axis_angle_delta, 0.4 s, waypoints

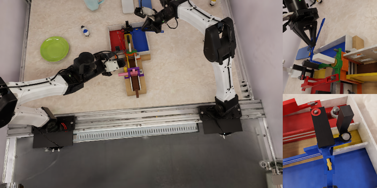R 432 -65 96, 2 72 -69, 98 -15 -13, 7. L 260 68 149, 59 -72 -37, -70 -23 -67, 37. Camera -143 -11 912, 28 -2 -96, -8 -100 0

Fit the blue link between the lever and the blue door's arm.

right position: -0.1 0.2 0.4; rotation: -0.17 0.04 -0.98 9.9; gripper: 0.0
left gripper: 3.8
